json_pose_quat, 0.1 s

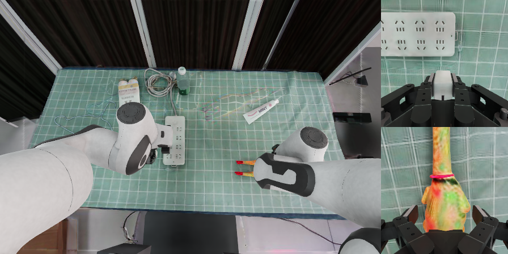R 417 -327 44, -2 -1 -100, -100 5 2, 85. L 429 145 110, 0 1 -100, -100 -7 0, 24. Camera 200 -28 884, 41 5 -91, 8 -100 -2
{"right": {"position": [0.417, -0.327, 0.044], "rotation": [0.010, 0.689, -0.725, -0.004], "gripper": 0.085}, "left": {"position": [0.429, 0.145, 0.110], "rotation": [0.005, -0.732, 0.681, 0.003], "gripper": 0.024}}

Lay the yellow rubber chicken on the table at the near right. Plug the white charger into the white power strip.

{"right": {"position": [0.427, -0.308, 0.100], "rotation": [-0.004, 0.696, -0.718, -0.007]}, "left": {"position": [0.428, 0.146, 0.112], "rotation": [0.005, -0.733, 0.681, 0.001], "gripper": 0.000}}
